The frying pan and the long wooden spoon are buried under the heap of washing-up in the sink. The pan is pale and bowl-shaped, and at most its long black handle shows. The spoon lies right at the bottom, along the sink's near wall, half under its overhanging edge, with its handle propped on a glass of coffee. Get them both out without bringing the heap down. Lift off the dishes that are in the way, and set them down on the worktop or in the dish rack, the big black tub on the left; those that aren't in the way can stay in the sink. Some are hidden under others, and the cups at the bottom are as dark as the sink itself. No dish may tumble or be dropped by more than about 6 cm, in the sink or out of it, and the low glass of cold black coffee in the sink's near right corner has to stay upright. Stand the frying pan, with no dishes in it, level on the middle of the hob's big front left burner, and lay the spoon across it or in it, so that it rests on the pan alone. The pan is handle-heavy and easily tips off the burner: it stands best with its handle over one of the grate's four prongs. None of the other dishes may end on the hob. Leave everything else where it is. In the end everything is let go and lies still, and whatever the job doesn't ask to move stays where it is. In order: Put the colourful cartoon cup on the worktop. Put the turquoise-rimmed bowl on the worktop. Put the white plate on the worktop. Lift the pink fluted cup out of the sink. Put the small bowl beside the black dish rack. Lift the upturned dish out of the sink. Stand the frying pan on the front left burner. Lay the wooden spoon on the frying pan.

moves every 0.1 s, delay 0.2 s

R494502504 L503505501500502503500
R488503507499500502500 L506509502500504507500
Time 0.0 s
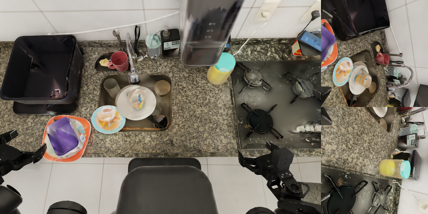C571 R582694279479558578597500525108e572663155 L390660282530557576592503462108e403677186

R475505515499500504500e518507511 L512520503500507513500
R466506522499500504500e522512518 L516527504500510518500
R451510527498498505489 L524537505499513522482
R442510533498499506489 L527543506500516526482
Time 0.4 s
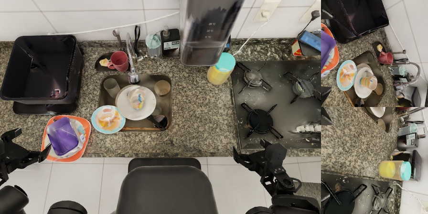C571 R574697284479560577597504524108e575667160 L393666284525561575586521454108e407676180

R435509537498499507478 L531547505500518528463e504471458
R434508539497499507484e491542562 L530549503500518528474e493465463
R433509539496499506476e482538566 L532550502501519527461
R435509539496499504484 L532550502501519526474
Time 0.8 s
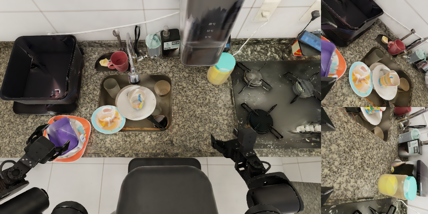C571 R551702297475562574597513522087e573681178 L402682288513567573558554439071e409668168

R433507538495500505476 L531549501502520526462
R433507538493500505484 L531548502503521526475
R433506538492500504477e472508567 L527549501504520525481
R434507538491500503484 L527547501504520524492
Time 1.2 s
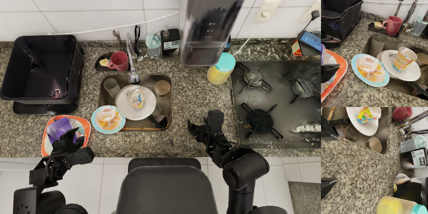C571 R526708310473568568596519519060e561691203 L412699291505567574514573433028e403659164

R437510539489501501481e500495573 L521542500503518521500
R435511539488500500489 L516535502504516517500
R438511536488500499493 L509525502503511512500
R438509534488501499500e494473572 L505517500501507508500
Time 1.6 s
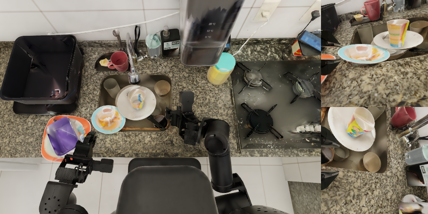C571 R501712324473577558596524513038e555690229 L420714292503562578473576441021e397658168

R448509529490501498500e497470564 L503507501501504504500
R460510525492501496500 L501503500
R474509517495501496500
R481505511497500497500
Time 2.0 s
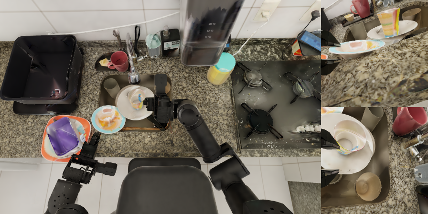C571 R480717335475586545597525507037e552681252 L421718292504562579464574444021e395658170

R491503506
R498500503
hold
hold
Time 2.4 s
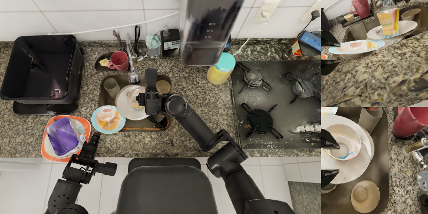C571 R475718338477587543597522506037e550675261 L421719292504561579464574444021e395658170

hold
R498506503 L500501502503500499500
R497511506 L500503504505501497500
R497517508 L500506506508501495500
R495520510 L499507508512502494500
R496519509e501490511 L500510510509501496500
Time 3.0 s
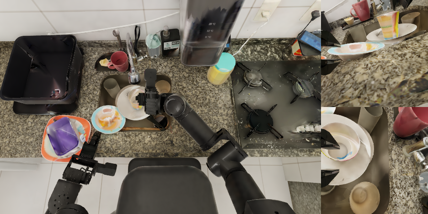C571 R474722340477587543597523506037e549673262 L421719294507555583465580451021e395659170

R497515508 L500511512504500498500
R500508505 L502506514
R500502502 L501505512
R499499500500500500464e505496505 L501503507500500499478
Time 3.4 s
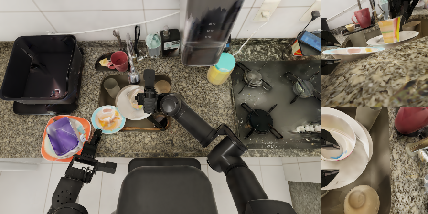C571 R472729343477587543597522506037e549671265 L421723298510547588467585459021e397662172

R499499500500500500464e505496505 L501501503500500499478
R502500501501500499475 L501500501500500499487
R500500501500500500494
R499500499500500501495
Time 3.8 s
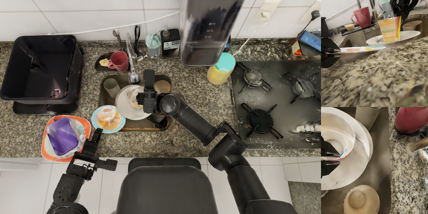C571 R472728343477587543597522506006e550670267 L421723300511547588468585459003e397664174

R499500499500500500495
hold
hold
hold
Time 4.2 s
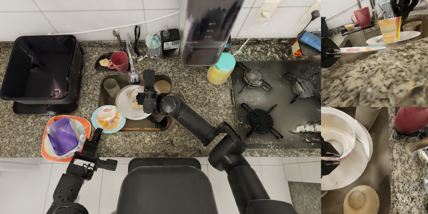C571 R472728343477587543597522506006e550670266 L421723300511547588468585459003e397664174

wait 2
R506496499501500501495 L500496500498500503498
R511491499502500501495 L501493500496500505498
R522482498504500501495 L501489501496500507498
R529475496506500502495 L500486501496500508498
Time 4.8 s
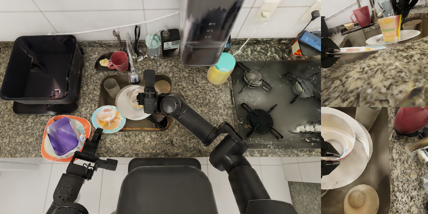C571 R474727342477587544597523506006e554670266 L422723300509550586466583455003e396664174

R542470494507500502495e552502490 L498483500495500508498
R549467492507500501495e556499488 L497481500496500507498
R548471494507500500495 L495479499497500506498
R541476495505500500495 L494480497498500505498
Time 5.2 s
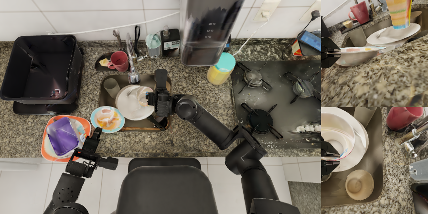C571 R490715340475582552597524508006e569672262 L422717300504557582458575449003e394662175

R530484496 L491477495500500502498
R521488499502500500495 L489476493501500499498
R509494499 L487473492504500495498
R503498499 L486471491507500492498
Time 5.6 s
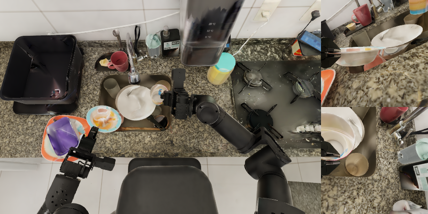C571 R502709339476580555597523509006e582670259 L420710298503559581456573448003e392658173

L486477492506499493498
L488484493505499495498
L493492496503500498498
L495498498
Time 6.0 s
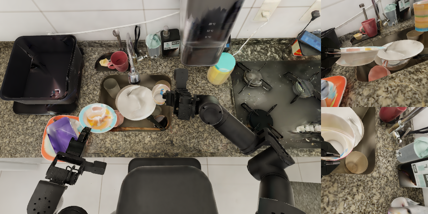C571 R503708339475579556597523509006e584670258 L416699295509550586465583456003e391650167

L498499499
hold
hold
hold
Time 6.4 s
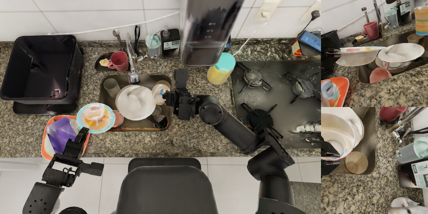C571 R503708339475579556597524510006e584670258 L415699295509550586465583456003e392648165

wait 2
R506498500 L494498499501499499498
R511495500 L488496498503498498498
R524491500501500500495 L474493496504495496498
R532488499 L464491493505493495498
R546489500502500499495 L450491489507492494498
R553491500502499498495 L443493485508491494498
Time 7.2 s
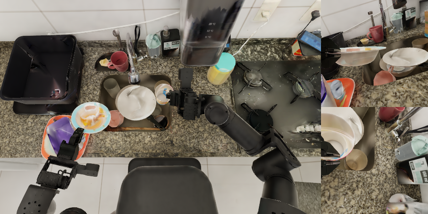C571 R511704338474579556597524510006e591667255 L406695293507543590472587460003e394645161

R561495500 L436498481507489495498
R562496500500500497495e533484477 L437502479507490495498
R564499500500499496495e529484478 L435506481507490495498
R562499502499499497495 L434508483507490496498
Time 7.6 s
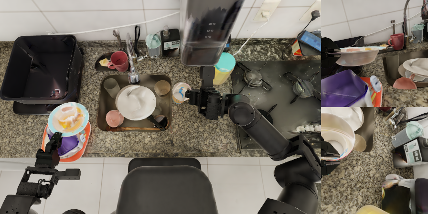C571 R533702338475579557597521513006e604661249 L384693287500531595485594469003e398642157

R564503505497500496495 L435509488507490496498
R563504508496500496495 L436509491507490496498
R555507510496500496495 L438514493506490497498
R548508511496500495495 L439519492505491498498
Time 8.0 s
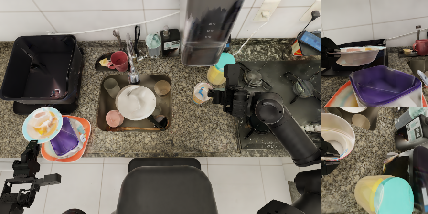C571 R556703339476582553597518515006e613653244 L359696281488521597495597478003e396644159

R533510507497500496495 L445529492503492499498
R524509506498500498495 L449537492502492500498
R512511502 L458538494501493500498
R506511502e496507500 L465535495500494500498
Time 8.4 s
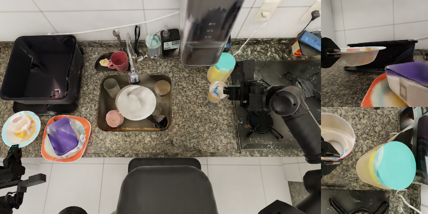C571 R569706343480584550598515515006e615649244 L338704277478516596498599484003e392649166

R501507500e496507500 L476527498500496500498
R499503500 L484521499
L493516500
L497514501
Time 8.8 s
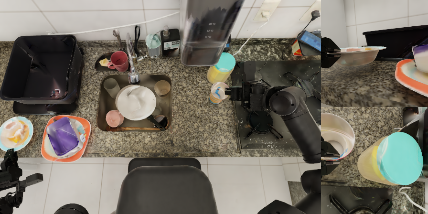C571 R572709343480585549598514515006e615651244 L325717275471515595499599485003e388655175

L501509501
L500503502
hold
hold
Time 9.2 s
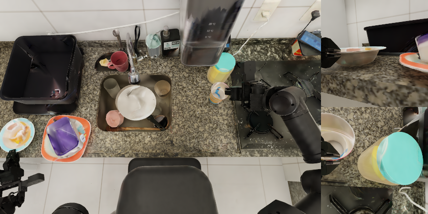C571 R572709343480585549598514515006e614651244 L325720274471515594499599484003e387657178

hold
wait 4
R500500500500500499525 L500500500500499500520
R500500500500500499525 L500500500500499500520
R500500499500500500521 L501500499500499500516
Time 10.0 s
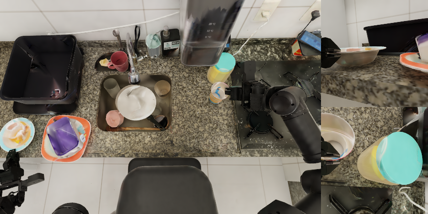C571 R572709343481585549598514515009e614651244 L325720275471515594499599484005e387657179

R500501499500500500506 L500500499500499500505
R501496497 L502500492
R502490495 L504499485
R505482490 L506497476499501500500
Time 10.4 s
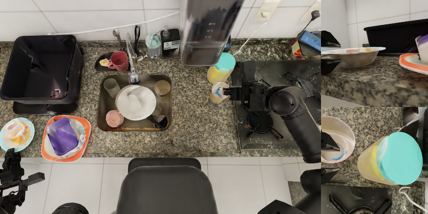C571 R571709343480585549598514515029e615650244 L325720274470514594499599485021e388657177

R506478487 L509495472
R507473488 L515492482497504500500
R506471489 L522490494495506499500
R505469492 L532483508493511498500
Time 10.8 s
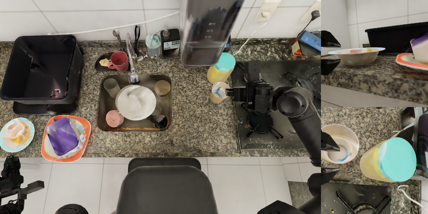C571 R573701338480585549598514515029e618646241 L329718266473517595500598482021e389652171

R504467494 L541479514491514498500
R503474496 L549473525490517499500
R503481498 L554471532489519499500
R502491499 L556471536489519499500
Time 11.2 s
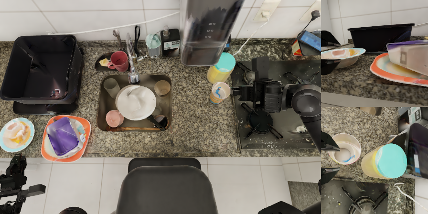C571 R574689335481585549598514515029e621642240 L344712271491530595498595470021e388643167

R501496500 L556473537489519499500
L558480538489519500500
L559485539489519500500
L561493538489518500500
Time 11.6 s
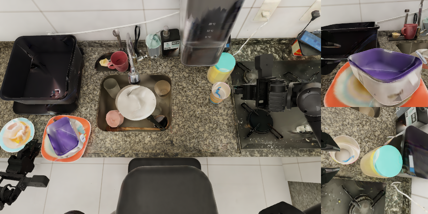C571 R574687335481585549598514515029e621641240 L367703286516546587490589455021e381635172

L562498538489518500500
L562504537489517500500
L562508535489517501500
L562516531490516501500
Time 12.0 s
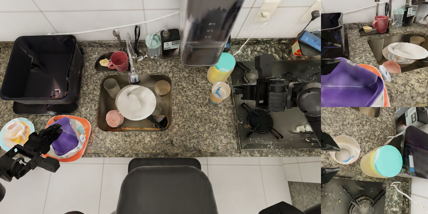C571 R575687335481585549598514515029e621640240 L390702302536559572478580445021e372631188

L562521529491515500500
L560530521492514500500
L558535516493513500500
L555541509494511499500
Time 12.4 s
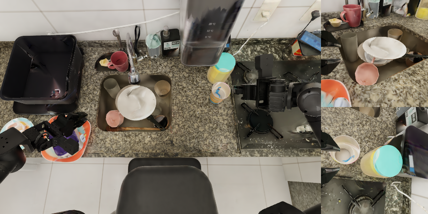C571 R575687335481585549598514515029e621640240 L415709314550567555466574441021e368627216

L553544505495510499500
L543541498496508499500
L535536495498506498500
L523526496499503498500
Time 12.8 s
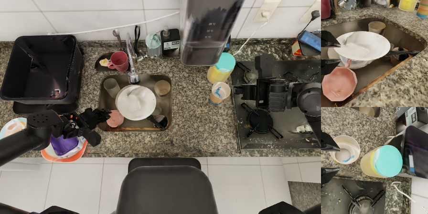C571 R575687335481585549598514515029e621640240 L436724319558568544460572443021e373623244

L517518496499502499500
L507508498
L503503499
hold
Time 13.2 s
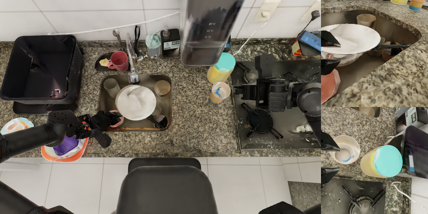C571 R575687335481585549598514515029e621640240 L443731317561567542459572443021e378626253

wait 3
L505504503
L509508506
L512513508
L513516510
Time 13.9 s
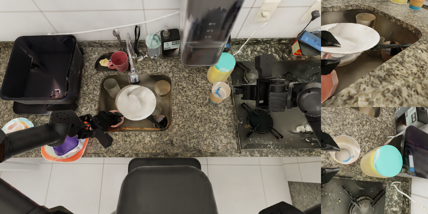C571 R575687335481585549598514515029e621640240 L445733319561567542460572443021e380627256

L512515508
L510513507
L505508504500500500478
L502503501500500500478
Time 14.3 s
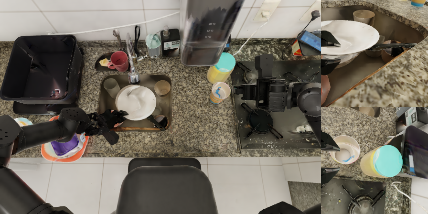C571 R575687335481585549598514515029e621640240 L450738323561567542460572443021e384630261

L499500500500500500487
hold
hold
hold
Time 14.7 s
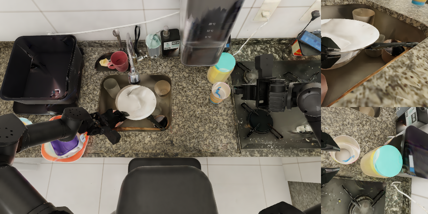C571 R575687335481585549598514515029e621640240 L450739323561567542460572444004e385631262

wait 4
L499496500
L499491499
L501483498
L504477497502501499496
L514473494503502498496
L522473490502502497496
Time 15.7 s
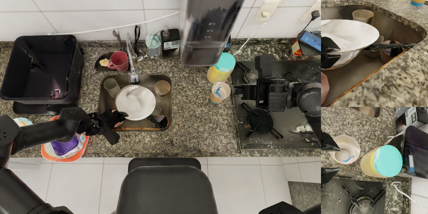C571 R575687335481585549598514515029e621640240 L450735321561568541459571443004e383629260

L535474485503504496496
L541475483504505496496
L541479483503505496496
L536482486502504496496
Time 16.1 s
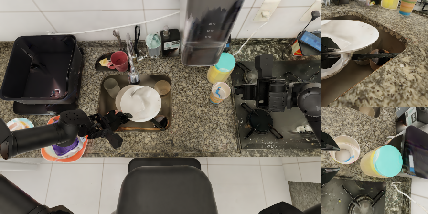C571 R575687335481585549598514515029e621640240 L461725315565564540459575448004e380626257

L527488491502503497496
L521491493502503498496
L510495497
L506496499
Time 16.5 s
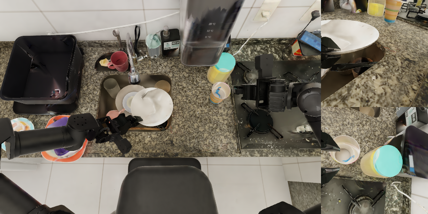C571 R575687335481585549598514515029e621640240 L471721311569561539459577451004e381626258

L503498501
L503498501
L502498501
L502497502
L502498502
L502498501
hold
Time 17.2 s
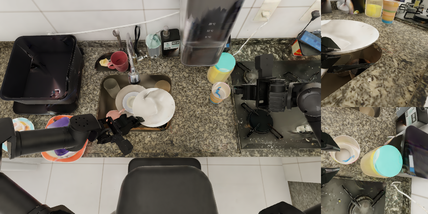C571 R575687335481585549598514515029e621640240 L473720311569561539459577452004e381626258

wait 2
L505497497
L511494494501501499496
L525489488502503497496
L534487485502504496496
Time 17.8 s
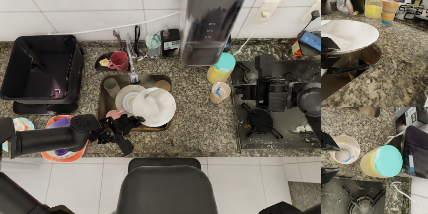C571 R575687335481585549598514515029e621640240 L475719310570560539459578452004e382626259

L549489477501506497496
L556492474501507498496
L562495469501508499496
L561498470500507499496
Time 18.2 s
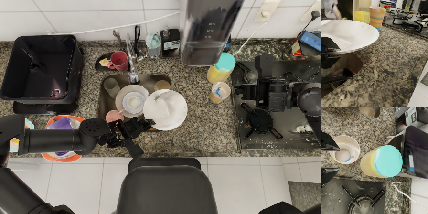C571 R575687335481585549598514515029e621640240 L489715305574556537460581457004e386628263

L562500469500507499496
L561502470500506500496
L553505471500505500496
L545506474500504500496
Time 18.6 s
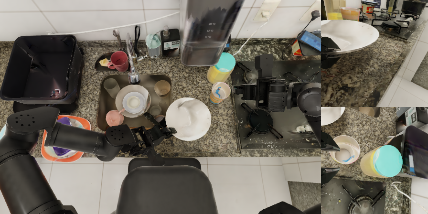C571 R575687335481585549598514515029e621640240 L513714294577556531456582462004e400634274

L533509480
L527510483
L521511486500501501496
L519511487
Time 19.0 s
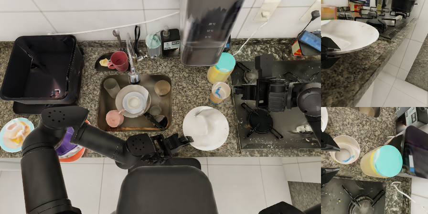C571 R575687335481585549598514515029e621640240 L531717285578556528454582465004e415643280

L511511493
L504512496
L501508499
L500505498
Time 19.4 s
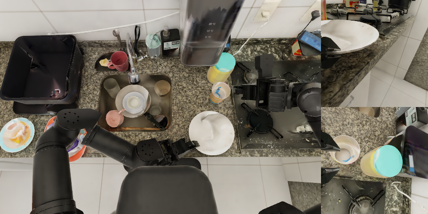C571 R575687335481585549598514515029e621640240 L536721282578556528454582465004e421647280

L500502498
hold
hold
L500501499500500500516
L500501499500500500516
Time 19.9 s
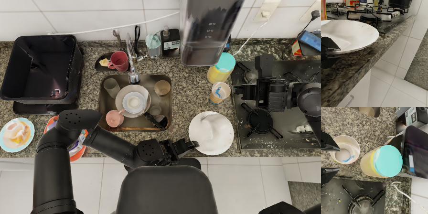C571 R575687335481585549598514515029e621640240 L536722282578556528454581465004e421648280

L500501499499500501513
hold
hold
hold
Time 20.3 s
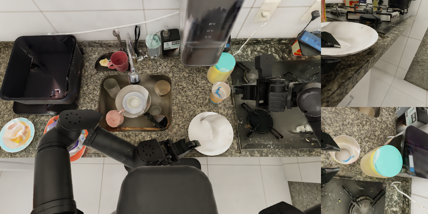C571 R575687335481585549598514515029e621640240 L536722282578556528454582465019e421648280

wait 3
L494496499
L488491497
L480487496
L475484494
